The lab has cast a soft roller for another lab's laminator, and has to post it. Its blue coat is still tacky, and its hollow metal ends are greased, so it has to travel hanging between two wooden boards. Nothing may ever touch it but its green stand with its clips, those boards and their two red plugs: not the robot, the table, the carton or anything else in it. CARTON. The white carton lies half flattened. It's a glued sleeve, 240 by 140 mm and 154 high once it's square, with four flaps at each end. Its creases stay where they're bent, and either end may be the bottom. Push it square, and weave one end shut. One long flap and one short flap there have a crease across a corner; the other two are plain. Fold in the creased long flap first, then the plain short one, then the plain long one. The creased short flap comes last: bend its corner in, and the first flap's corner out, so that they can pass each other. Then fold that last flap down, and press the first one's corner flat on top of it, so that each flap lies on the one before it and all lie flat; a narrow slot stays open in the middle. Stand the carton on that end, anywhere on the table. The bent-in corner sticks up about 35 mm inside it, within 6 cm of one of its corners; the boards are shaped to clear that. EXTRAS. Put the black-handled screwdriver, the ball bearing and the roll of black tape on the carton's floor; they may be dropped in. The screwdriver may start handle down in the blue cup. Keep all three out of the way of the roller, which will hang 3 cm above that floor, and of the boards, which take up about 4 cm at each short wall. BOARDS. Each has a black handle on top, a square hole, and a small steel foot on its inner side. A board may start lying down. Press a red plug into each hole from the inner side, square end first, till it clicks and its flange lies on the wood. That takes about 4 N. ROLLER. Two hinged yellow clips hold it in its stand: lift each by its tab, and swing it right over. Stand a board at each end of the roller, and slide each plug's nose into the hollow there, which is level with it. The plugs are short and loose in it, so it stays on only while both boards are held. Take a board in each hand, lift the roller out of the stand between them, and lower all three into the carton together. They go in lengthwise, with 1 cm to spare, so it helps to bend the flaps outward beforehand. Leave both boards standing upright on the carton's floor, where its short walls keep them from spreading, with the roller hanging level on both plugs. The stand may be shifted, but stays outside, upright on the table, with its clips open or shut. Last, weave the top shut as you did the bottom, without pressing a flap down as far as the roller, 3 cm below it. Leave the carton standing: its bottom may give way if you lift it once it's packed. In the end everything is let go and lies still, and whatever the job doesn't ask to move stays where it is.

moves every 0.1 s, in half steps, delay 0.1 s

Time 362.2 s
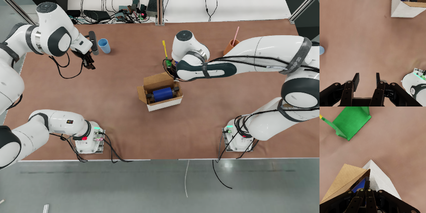C572 R524717368498600497587500451000e615599308 L401684372501600500528500404043e372601256

R510506498505504495500
R510506498505504495500
R506478500505504495500
R501448506505504495500
R487428497505504495500
R476412488505504495500
R471426476504504493500
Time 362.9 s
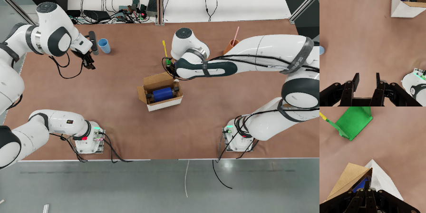C572 R522711369498600498588501452000e615599307 L401684372501600500528500404043e372601256

R474448472504504493500
R480468472504504493500
R491482480504504493500
R496486485504504493500
R498488490504506493500
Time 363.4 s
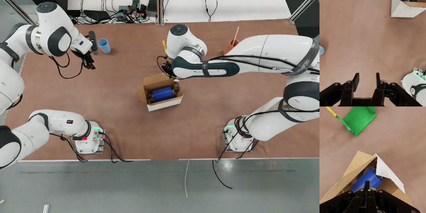C572 R516705364497600498588502452000e615598306 L401684372501600500528500404043e372601256

R496488491504506493500
R495486489504506491500
R496488491504504491500
R499490494504504491500
R502494500504504493500
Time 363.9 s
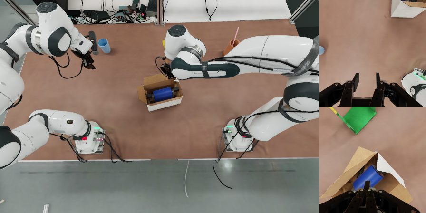C572 R514703361497600498588501452000e615598306 L401684372501600500528500404043e372601256

R505496503504504493500
R505498505504504493500
R505498505504504493500
R505498505504504493500
R505498505504504493500
R505498505504504493500
R505498503502504493500
hold
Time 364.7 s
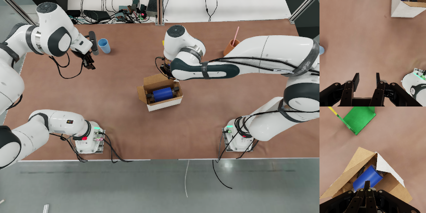C572 R514703362499600499587500451000e615598306 L401684372501600500528500404043e372601256

hold
hold
hold
hold
hold
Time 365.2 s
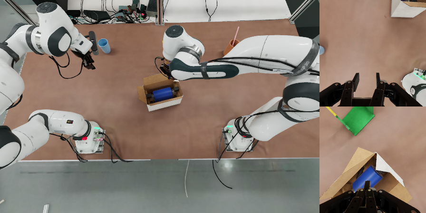C572 R514703362501600500587499450000e614599306 L401684372501600500528500404043e372601256

hold
hold
hold
hold
hold
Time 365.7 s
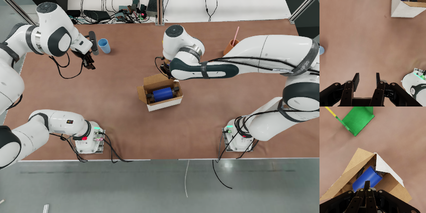C572 R515703362501600499587499450000e613599307 L401684372501600500528500404043e372601256

R475502517
R451504535
R429506551
R439510543
R431512547
R428512549
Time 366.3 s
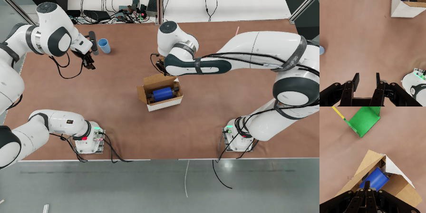C572 R506703369501600500587499450000e608603313 L401684372501600500528500404043e372601256

R419508554
R434504542
R430510541
R424516542
R420518543
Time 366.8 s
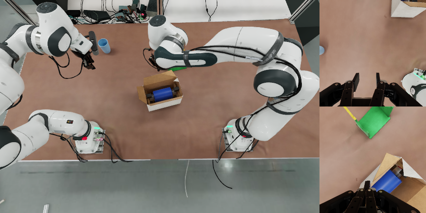C572 R496704378500600499586499450000e599610322 L401684372501600500528500404043e372601256

R435538527
R455560511
R477568489
R489566474
R498534453
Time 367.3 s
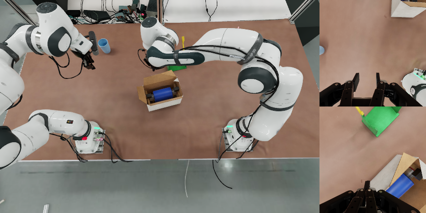C572 R489714380502600497586497450000e592617326 L401684372501600500528500404043e372601255

R508508436507498502500
R520492416507498502500
R529482404507498502500
R536486398505500503500
R540496397
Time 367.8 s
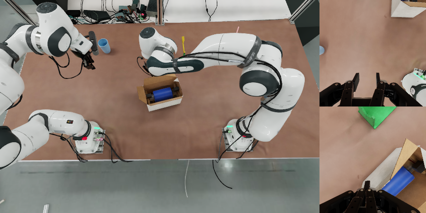C572 R489716369502600498587497450000e592614323 L401684372501600500528500404043e372601255

R540508405
R537516412
R532528430
R527536445
R522544463
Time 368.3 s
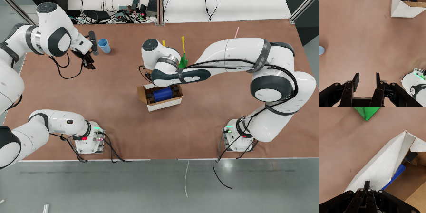C572 R492719357502600500587498450000e596610317 L401684372501600500528500404043e372601255

R518550475
R507494478
R495440479
R462408473
R435386465
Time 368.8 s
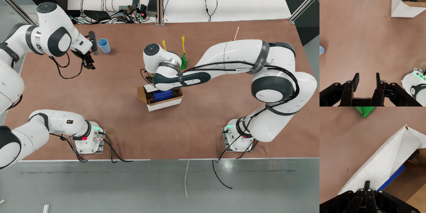C572 R492718356502600500587499450000e595610316 L401684372501600500528500404043e372601255

R413412458
R402448455
R394486459
R390512466e418572525
R388520473e409584525
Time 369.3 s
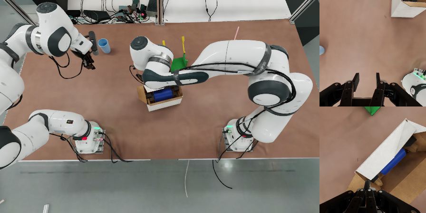C572 R477705349500600500586500450000e590614315 L401684372501600500528500404043e372601255

R386516476
R384514474
R383514472
R394514472
R424536478
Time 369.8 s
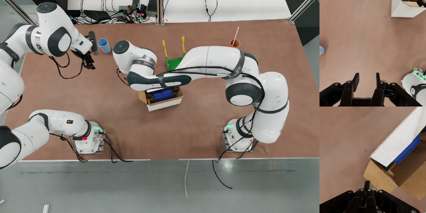C572 R460708346501600499586498449000e577627319 L401684372501600500528500404043e372601255

R453556485
R486566493
R508562498
R530530503505496503500
R551500505505496503500
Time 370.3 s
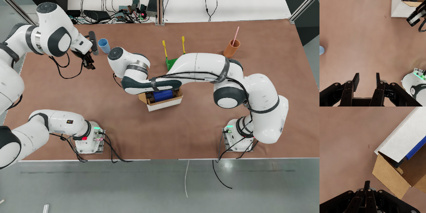C572 R456719346502600498586497448000e572634320 L401684372501600500528500404043e372601255

R570476507504496501500
R586458507504494501500
R599464506502494501500
R608480501500492502500
R609500499499492502500
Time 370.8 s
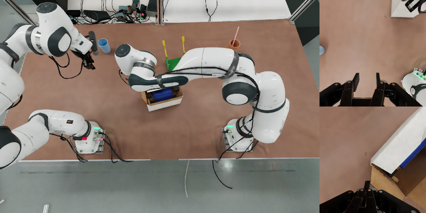C572 R466715352502600501585498447000e579625320 L401684372501600500528500404043e372601255

R606514495497492503500
R597520492497492503500
R588522490497492505500
R566530485497492505500
R548536479497494505500
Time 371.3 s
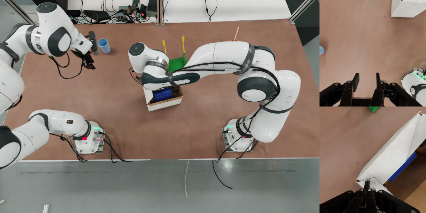C572 R480718355502600501585499448000e588617320 L401684372501600500528500404043e372601255

R531544477497494503500
R519548477495494503500
R521506470497494503500
R526464464497494505500
R532430457497494505500
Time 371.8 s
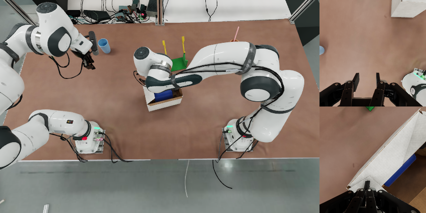C572 R482723354502600501586499448000e590614318 L401684372501600500528500404043e372601255

R541402450497496503500
R548388446497496503500
R553386447496496501500
R545420457496496501500
R537458468496494501500
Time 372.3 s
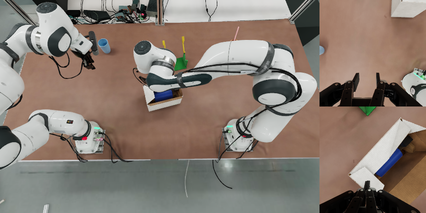C572 R486704348502600502586500448000e596609314 L401684372501600500528500404043e372601255

R527490477494494501500
R522506480494496501500
R518510481492496502500
R516504481495496503500
R512502482495494503500
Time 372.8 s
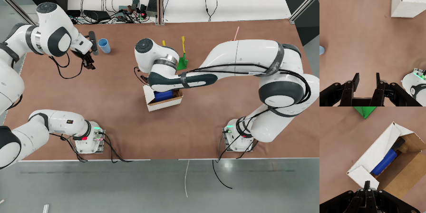C572 R488703347503600502585499448000e598606312 L401684372501600500528500404043e372601255

R512500481495494503500
R512500481495494503500
R512500481495494503500
R512500482495494503500
R512500482495494503500
R511500485497496505500
R509498487497496505500
R510496489497496505500
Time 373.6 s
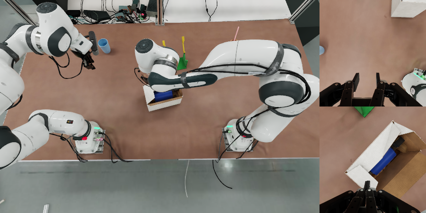C572 R488703346503600501586498449000e599606312 L401684372501600500528500404043e372601255

R508496490497496505500
R508496490497496505500
R508496490497496505500
R508496490497496505500
R508496492497496505500
R509496494
R507496496
R503498497
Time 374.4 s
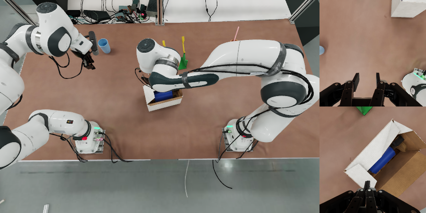C572 R489703345502600499587498450000e600606311 L401684372501600500528500404043e372601255

hold
hold
hold
R516502473
R535504450
R549504427
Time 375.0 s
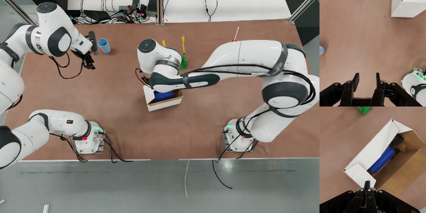C572 R490703343501600499587499450000e601604310 L401684372501600500528500404043e372601255

R544500439
R548498436
R550498431
R552502423
R540502440
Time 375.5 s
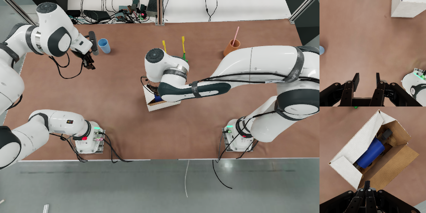C572 R498704331501600498588498452000e609600303 L401684372501600500528500404043e372601255

R543500435504506501500
R544500431504506501500
R550500421502506501500
R538498439502506501500
R531518453502506501500
